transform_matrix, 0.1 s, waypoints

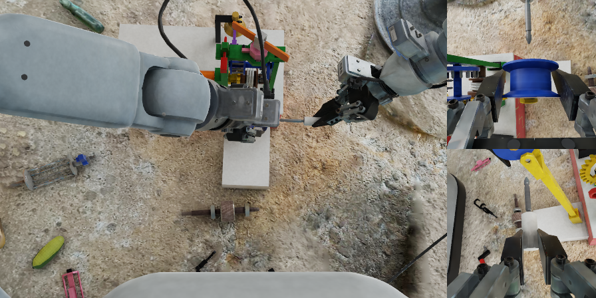R 389 -159 334, -20 66 -72, 95 -4 -30, 14. L 391 -58 343, 20 -45 -87, -97 6 -25, 46. Camera 104 12 1201, 26 0 -97, -1 -100 0
right matrix: 0.228 0.954 -0.196 0.389 0.750 -0.043 0.661 -0.159 0.622 -0.298 -0.725 0.334; gripper: 0.014
left matrix: -0.163 -0.966 0.200 0.391 -0.892 0.057 -0.448 -0.058 0.422 -0.251 -0.871 0.343; gripper: 0.046

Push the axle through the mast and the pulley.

right matrix: 0.223 0.955 -0.196 0.389 0.758 -0.043 0.651 -0.152 0.613 -0.294 -0.733 0.335; gripper: 0.000
left matrix: -0.159 -0.967 0.199 0.391 -0.892 0.054 -0.449 -0.059 0.424 -0.249 -0.871 0.343; gripper: 0.002
